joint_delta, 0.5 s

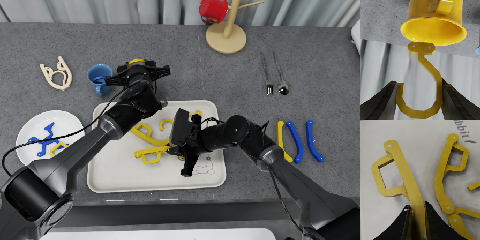R joints 27 86 -57 47 46 -77, 274 -46 67, 14 66 -74, 97 -24 -3, 12. L joints -43 116 -103 47 51 105, 489 45 139, 84 9 -53, -15 98 -8, 46. Camera 12 -16 745, 45 -7 -89, -5 -100 6

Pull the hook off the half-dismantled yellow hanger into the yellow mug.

R500500500500500500488 L506533497495509505456
